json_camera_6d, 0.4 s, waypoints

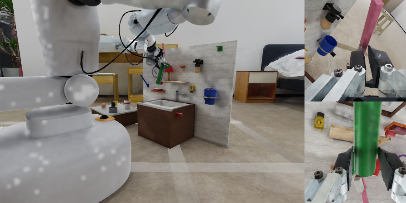R 54 -193 957, 38 50 77, -90 0 44, 28. L 61 -317 1032, 85 28 -45, -27 -49 -83, 8. Camera 448, 0 -98 -18
{"right": {"position": [0.054, -0.193, 0.957], "rotation": [-0.220, 0.864, -0.452, -0.897, 0.004, 0.443], "gripper": 0.028}, "left": {"position": [0.061, -0.317, 1.032], "rotation": [0.456, -0.822, 0.342, -0.270, -0.494, -0.826], "gripper": 0.008}}

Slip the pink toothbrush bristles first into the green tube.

{"right": {"position": [0.054, -0.193, 0.957], "rotation": [-0.219, 0.864, -0.453, -0.897, 0.005, 0.443], "gripper": 0.013}, "left": {"position": [0.051, -0.313, 1.032], "rotation": [0.455, -0.822, 0.342, -0.270, -0.493, -0.827], "gripper": 0.000}}
